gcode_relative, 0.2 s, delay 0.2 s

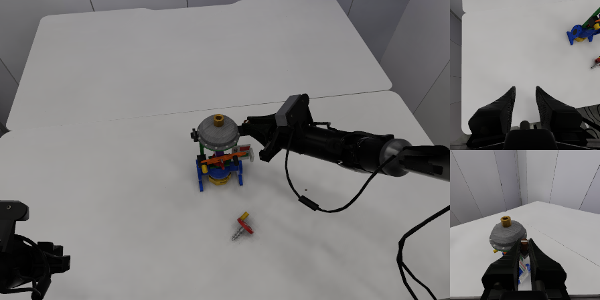R 448 -55 191, 59 77 -23, 79 -62 -4, 12. L 220 319 176, 50 -5 -87, -11 -99 0, 36. Camera 14 44 688, 60 -6 -80, -10 -99 0

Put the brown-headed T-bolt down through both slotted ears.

T1 G91 G1 X-0.5 Y0.2 Z-1.7 A0.1 B0.2 C0.0 S24.6
T2 G91 G1 X0.0 Y0.0 Z0.0 A0.0 B0.0 C0.0 S35.9
